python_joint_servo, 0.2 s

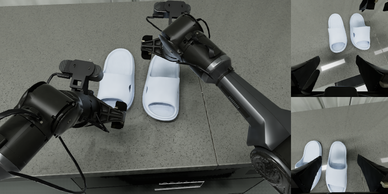R joints 32 115 -115 -21 67 46, 461 -65 114, 55 -3 -83, -10 -99 -3, 99. L joints -36 79 -69 10 55 -28, 301 116 117, 50 -17 -85, -27 -96 3, 99. Camera 9 24 636, 52 -3 -85, -5 -100 0
right.servo_j([0.567, 2.010, -2.005, -0.363, 1.172, 0.809])
right.gripper.move(0.099)
left.servo_j([-0.622, 1.372, -1.202, 0.172, 0.953, -0.484])
left.gripper.move(0.099)

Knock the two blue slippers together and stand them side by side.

finish()
